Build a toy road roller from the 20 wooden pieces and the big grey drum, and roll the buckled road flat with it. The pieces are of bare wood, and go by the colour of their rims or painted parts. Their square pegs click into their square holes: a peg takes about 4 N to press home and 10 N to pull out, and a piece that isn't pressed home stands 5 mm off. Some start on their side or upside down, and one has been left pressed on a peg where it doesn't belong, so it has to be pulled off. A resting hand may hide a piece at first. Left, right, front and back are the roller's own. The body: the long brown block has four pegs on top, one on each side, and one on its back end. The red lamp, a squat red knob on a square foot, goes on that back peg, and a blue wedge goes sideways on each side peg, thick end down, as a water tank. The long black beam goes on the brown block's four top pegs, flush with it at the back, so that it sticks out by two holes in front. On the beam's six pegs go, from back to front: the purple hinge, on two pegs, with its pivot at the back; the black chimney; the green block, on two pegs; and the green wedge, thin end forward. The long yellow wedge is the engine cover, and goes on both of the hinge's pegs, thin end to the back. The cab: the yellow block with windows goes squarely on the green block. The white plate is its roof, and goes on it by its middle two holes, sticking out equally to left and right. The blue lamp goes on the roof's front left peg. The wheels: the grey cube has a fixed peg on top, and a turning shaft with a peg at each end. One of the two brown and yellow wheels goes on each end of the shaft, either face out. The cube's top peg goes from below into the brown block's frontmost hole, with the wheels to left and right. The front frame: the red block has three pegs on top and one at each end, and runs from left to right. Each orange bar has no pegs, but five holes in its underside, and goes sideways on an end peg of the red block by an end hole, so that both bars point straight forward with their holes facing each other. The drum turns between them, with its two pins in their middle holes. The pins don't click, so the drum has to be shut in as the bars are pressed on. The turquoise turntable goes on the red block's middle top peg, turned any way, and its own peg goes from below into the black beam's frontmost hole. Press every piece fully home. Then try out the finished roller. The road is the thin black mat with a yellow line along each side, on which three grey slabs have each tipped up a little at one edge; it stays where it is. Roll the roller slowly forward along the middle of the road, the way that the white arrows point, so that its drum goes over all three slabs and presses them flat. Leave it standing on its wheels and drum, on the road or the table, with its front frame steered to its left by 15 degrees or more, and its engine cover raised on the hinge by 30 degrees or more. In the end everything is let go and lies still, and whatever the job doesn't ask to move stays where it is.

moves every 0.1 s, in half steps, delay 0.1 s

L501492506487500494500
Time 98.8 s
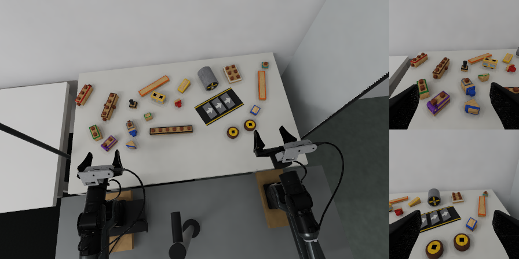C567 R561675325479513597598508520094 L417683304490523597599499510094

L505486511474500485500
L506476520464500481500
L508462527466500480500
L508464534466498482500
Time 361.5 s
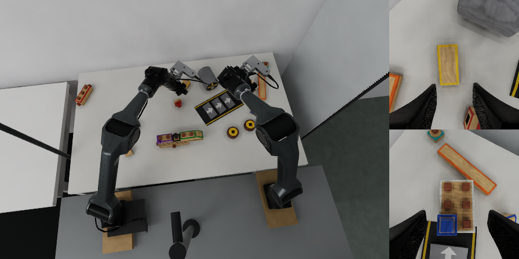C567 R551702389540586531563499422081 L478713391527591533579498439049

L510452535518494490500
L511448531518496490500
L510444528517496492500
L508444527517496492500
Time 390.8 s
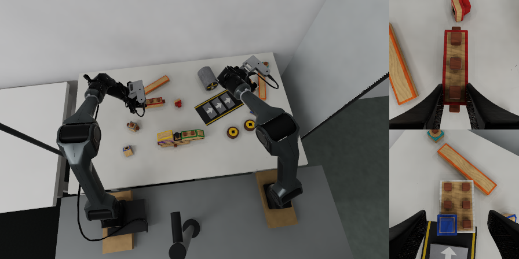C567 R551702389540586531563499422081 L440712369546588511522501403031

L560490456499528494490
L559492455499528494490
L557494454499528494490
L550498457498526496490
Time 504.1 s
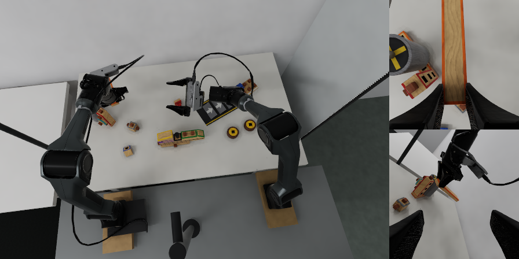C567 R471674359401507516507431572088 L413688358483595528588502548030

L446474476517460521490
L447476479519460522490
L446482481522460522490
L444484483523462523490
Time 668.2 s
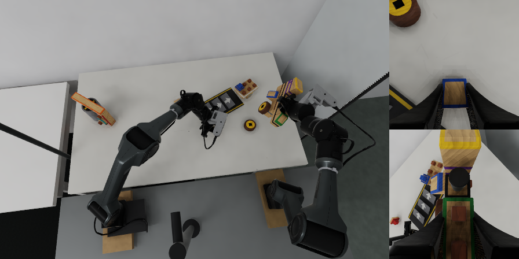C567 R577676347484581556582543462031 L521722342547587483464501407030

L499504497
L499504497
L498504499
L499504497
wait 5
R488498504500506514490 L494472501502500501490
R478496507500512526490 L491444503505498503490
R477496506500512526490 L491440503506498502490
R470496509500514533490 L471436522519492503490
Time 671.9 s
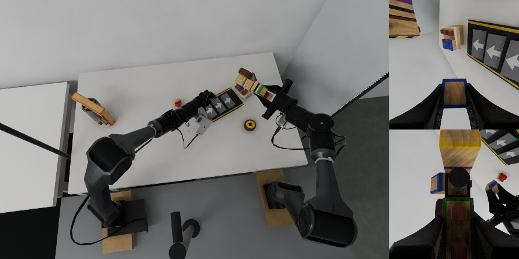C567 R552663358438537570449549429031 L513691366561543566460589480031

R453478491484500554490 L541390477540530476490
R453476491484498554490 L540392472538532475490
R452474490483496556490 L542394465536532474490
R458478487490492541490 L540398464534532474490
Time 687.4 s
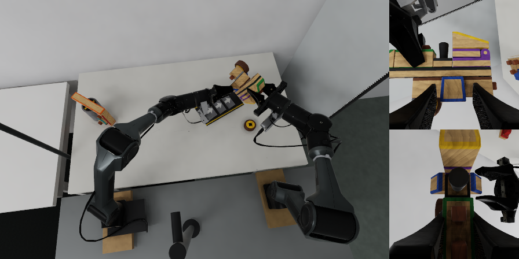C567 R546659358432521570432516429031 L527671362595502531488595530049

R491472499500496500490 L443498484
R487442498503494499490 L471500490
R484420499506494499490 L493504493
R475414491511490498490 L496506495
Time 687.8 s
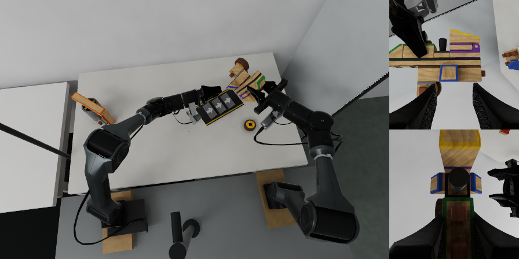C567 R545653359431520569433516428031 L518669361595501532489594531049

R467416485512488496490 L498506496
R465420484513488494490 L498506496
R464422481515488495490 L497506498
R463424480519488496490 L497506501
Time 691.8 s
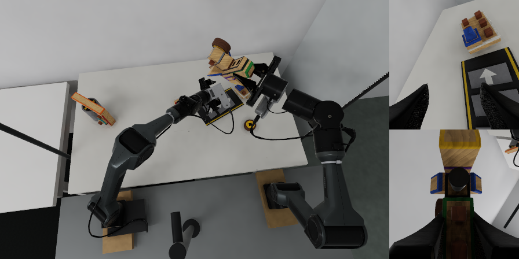C567 R527622349418507556450537422031 L521705382552558563547543422069

L567502441483510493500
L555496453488510497500
L555496450488510497500
L556498444484508495500
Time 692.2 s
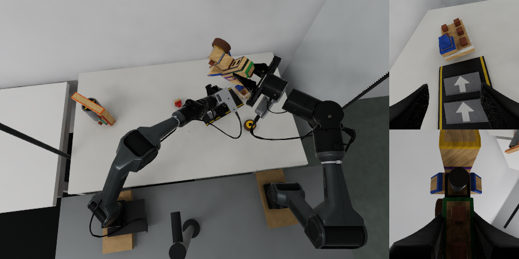C567 R527622349418507556450537422031 L529707375555562556546533418069

L563500434480510494500
L551496448486508496500
L549496444485510497500
L551496438483510496500
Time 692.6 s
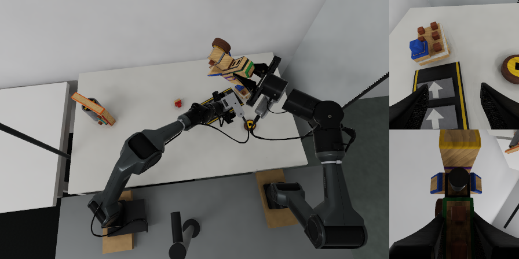C567 R527622349418507556450537422031 L536709366559566547546521414069

L555498431482510495500
L546496442485510497500
L541494445488510499500
L534494453491508499500
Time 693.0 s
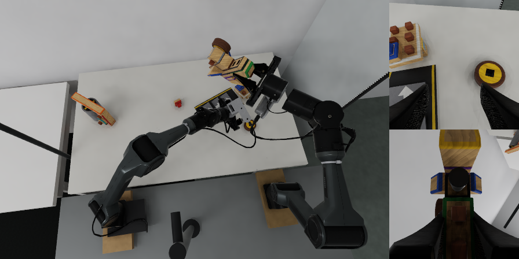C567 R527622349418507556450537422031 L543711357562568538544510411069

L531492456491508499500
L528492461493508500500
L523492465493508500500
L520490470494508501500
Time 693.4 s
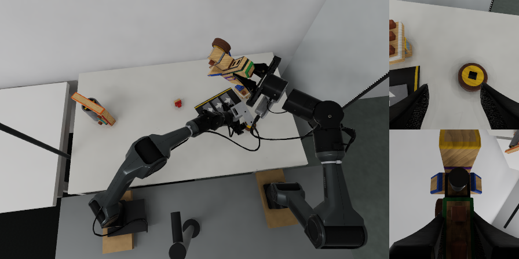C567 R527622349418507556450537422031 L547712352564570533543504410069

L519490472497508501500
L518490473499508502500
L518490473497508501500
L516492472497508501500
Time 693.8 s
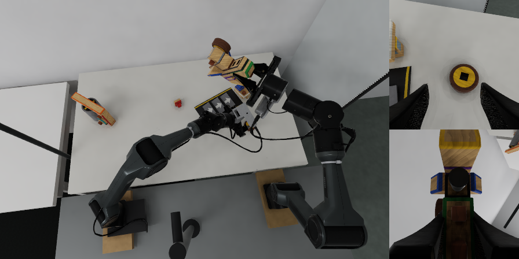C567 R527622349418507556450537422031 L549712349565570531542500409069

L514490476499508502500
L510490481501508503500
L508490484502508504500
L507488486502508504500
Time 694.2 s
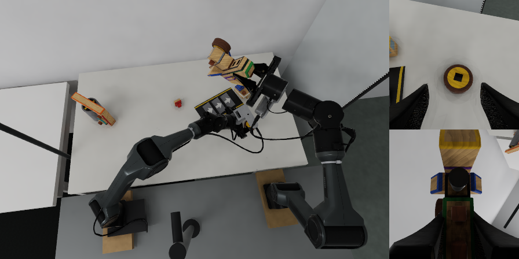C567 R527622349418507556450537422031 L550712347565570529542498409069

L508488488503506502500
L508488488503506502500
L506490492503506502500
L503492495
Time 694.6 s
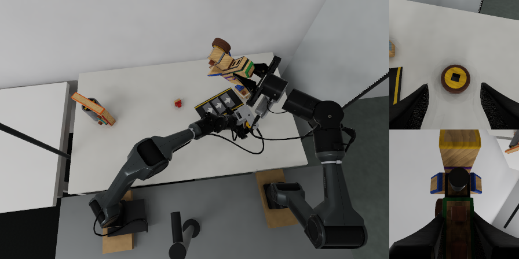C567 R527622349418507556450537422031 L551712346565571528541498409069

L501492498
L500494500
L500494500
L500494500
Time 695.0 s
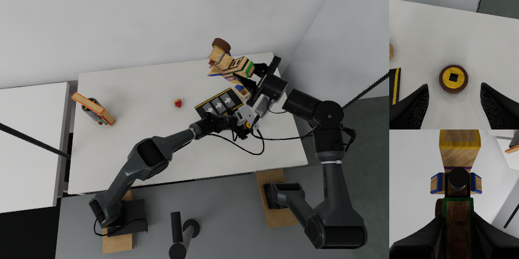C567 R527622349418507556450537422031 L551712346565571527540499408069

L500494500
L500496500
hold
hold
hold
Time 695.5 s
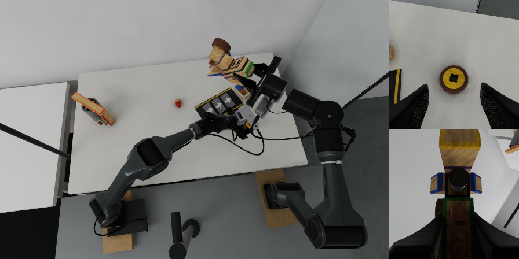C567 R527622349418507556450537422031 L551711346565571527539500408069

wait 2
L511518505
L519532510
L521538512
L518546509
L516544508
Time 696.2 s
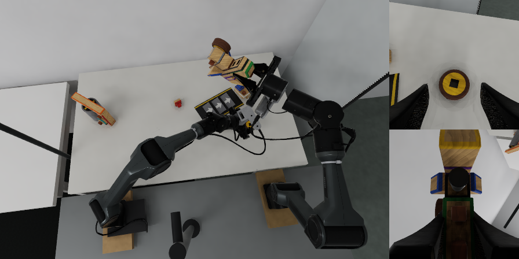C567 R527622349418507556450537422031 L554714347566570528539500408069

L514536507
L513530506
L509522504
L508520506
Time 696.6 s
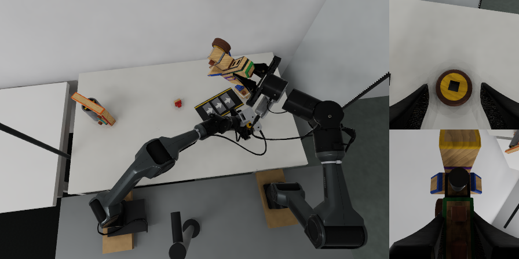C567 R527622349418507556450537422031 L556718348566570527539500408069

L508520506
L508524506
L507520504
L503516502
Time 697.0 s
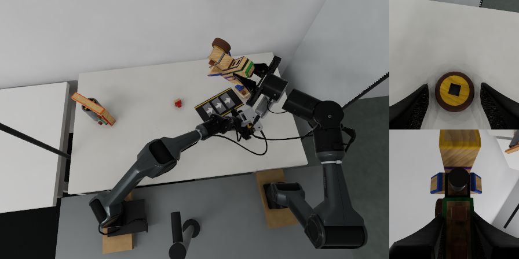C567 R527622349418507556450537422031 L557720349566570528539500408069

L503512502
L502510501
L503510499
L500510500
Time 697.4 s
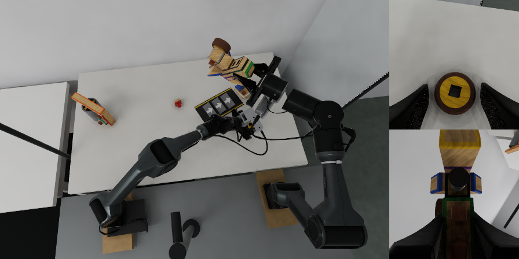C567 R527622349418507556450537422031 L557721349566570528539500408069

L500510500
L500510500499500502460
L500510500499500502460
L500508500500498500460
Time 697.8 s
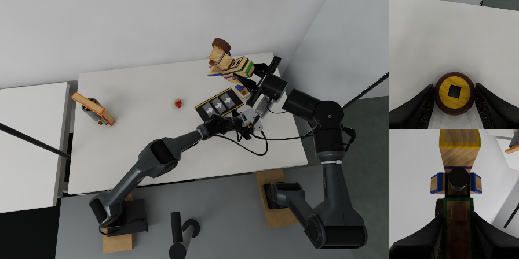C567 R527622349418507556450537422031 L558721349566570528539500408053

L498506499500498500460
L498506499500500500460
L498506499500500500460
L498506499
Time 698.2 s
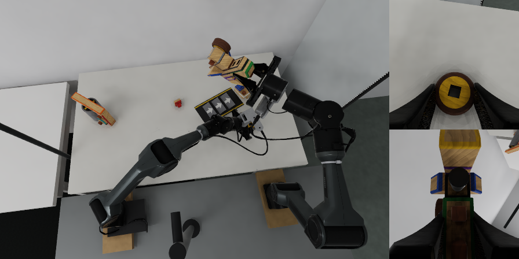C567 R527622349418507556450537422031 L558721349566570528539500408051

L498506499
L498506499
L498506499
L498506499
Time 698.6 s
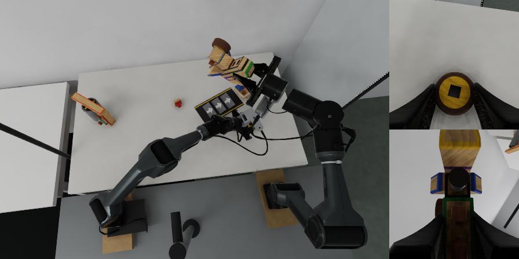C567 R527622349418507556450537422031 L558721349566570528540500408051

L498506499
L498504499
L498504499
L498504499
L498504499
L498504499
L498504499
L498504499
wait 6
L490476508502500504490
L481448514506502506490
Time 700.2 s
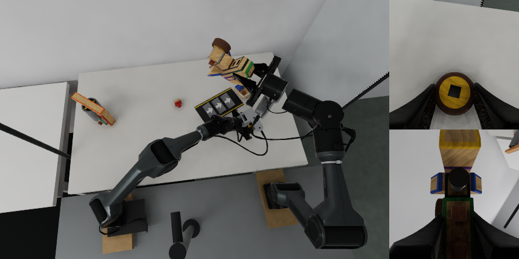C567 R527622349418507556450537422031 L558721349566570528540500408051

L480442516506502506490
L462436532513502509490
L449430552521502509490
L438424565527504510490
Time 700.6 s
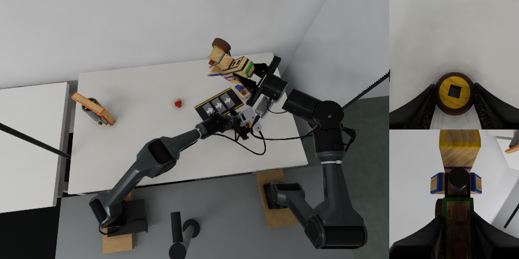C567 R527622349418507556450537422031 L553720349561575527536504407051

L430424569530506513490
L427428567532506514490
L428432565531508515490
L427436560529508517490
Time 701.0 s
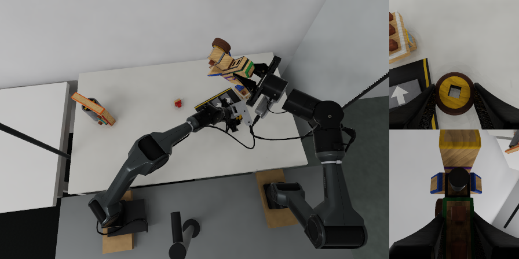C567 R527622349418507556450537422031 L539714359553578534531519407051

L426436557529508517490
L425438556529508517490
L421440554528508519490
L421442551527508520490
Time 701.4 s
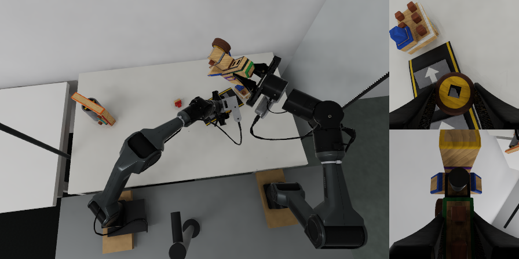C567 R527622349418506556450537422031 L528711364546580539524531408051

L419444550527508520490
L419446547526510522490
L415448545525510524490
L414450544525508524490
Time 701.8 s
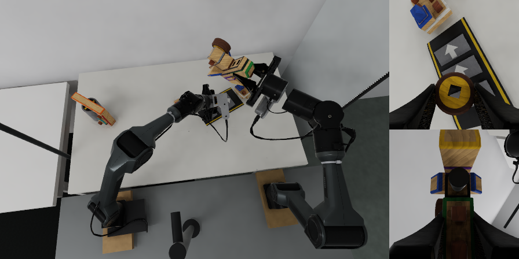C567 R527622349418506556450537422031 L515707370538581544513542410051

L413450541524508525490
L413452538524510525490
L415452535521510526490
L412452531522512529490
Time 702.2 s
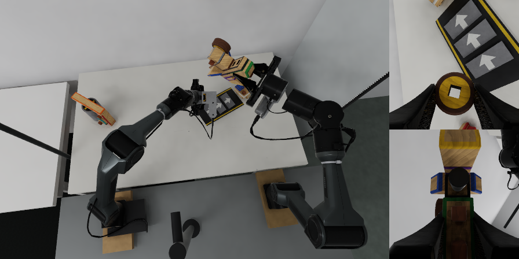C567 R527622349418506556450537422031 L501703374529582549501551414051

L410454527521512530490
L422458523518510527490
L421458518519514529490
L416458511520516535490
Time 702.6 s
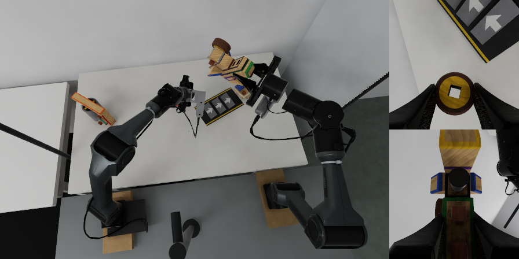C567 R527622349418506556450537422031 L488699376520583553488556418051

L438464510516514527490
L443462506515516529490
L441464502515518532490
L446462491516524537490
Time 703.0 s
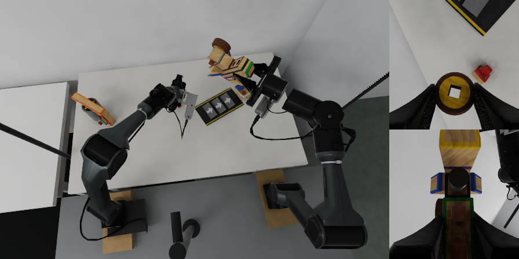C567 R527622349418506556450537422031 L479696375513582556472557423051

L457462486517528540490
L472464481515532539490
L485468476513534538490
L507472468513536535490
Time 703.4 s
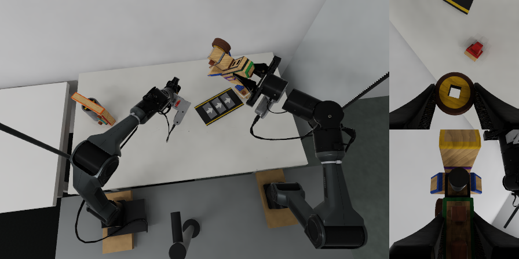C567 R527622349418506556450537422031 L472691370507581559450554432051

L521474464513538535490
L539476459513540530490
L550478454512542529490
L558482452512540525490
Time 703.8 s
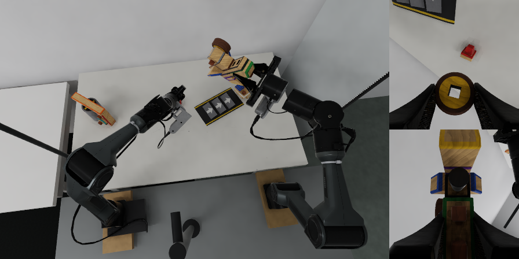C567 R527622349418506556450537422031 L477688362508579561430548447051

L561484451512538522490
L549486463510530518490
L548488460510530518490
L550488457511532519490
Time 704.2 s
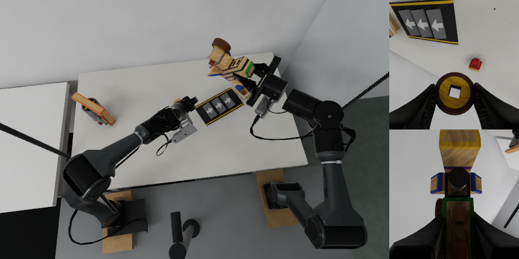C567 R527622349418506556450537422031 L487686353515578561417544464051

L544490462512528518490
R502530504493498496490 L540490464511528517490
R503560507487498491490 L538490465511526517490
R502586508482498488490 L538490460512528518490
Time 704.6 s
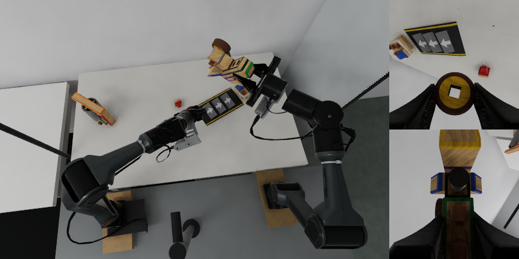C567 R527624349418507556450536421031 L494685344520577561411540479051

R501572506486498488490 L527492474510520514490
R501578503484496487490 L527492474512522515490
R503584499483494486490 L527492470512524515490
R504596498479494484490 L534492460513528516490
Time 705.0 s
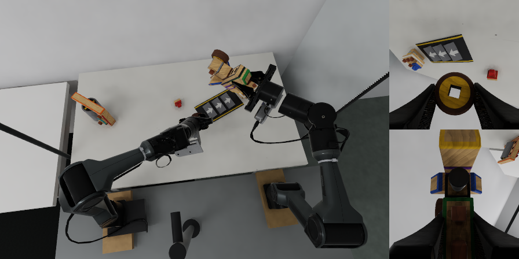C567 R528635350418515555451532419031 L500683337525576560407537492051

R501578496482494488490 L525494473512520515490
R499580490482492488490 L525494473513520513490
R498584484482492488490 L525494469514522514490
R499596480478490486490 L531492460515528517490
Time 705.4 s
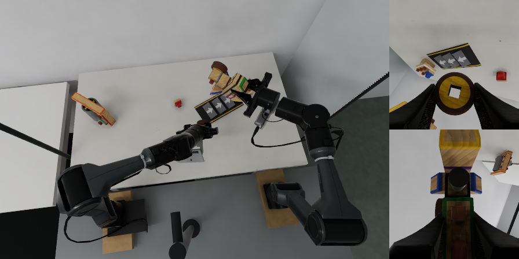C567 R529648349419525553453527416031 L505682329530575559406533506051

R498578482482490488490 L524494475513522513490
R498578477482490488490 L516494508511512512490
R498582470479488488490 L512494539509504508490
R499590466477488487490 L514492555509502508490
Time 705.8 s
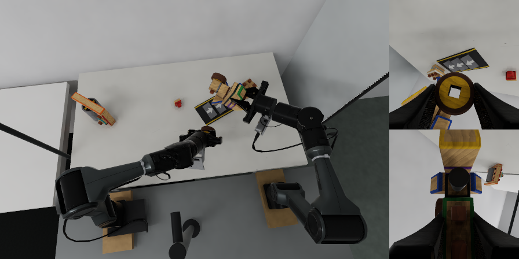C567 R530659348420534550456522413031 L509681325534574558406530516051

R498578467481488490490 L513498549507500507490
R498570467482488491490 L509504537504500508490
R498560467484488492490 L505506525504500508490
R496556466483488493490 L503506521506500506490
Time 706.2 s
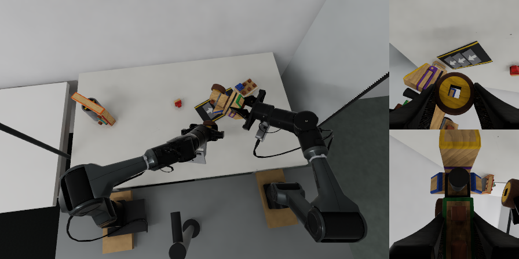C567 R531669345421541546458518411031 L510680329534574558406530516051

R495550468483488493490 L503506521506498506490
R495546468484486495490 L503506521506498506490
R494540470486486496490 L501506520506498506490
R492538468486488496490 L501502517506498506490
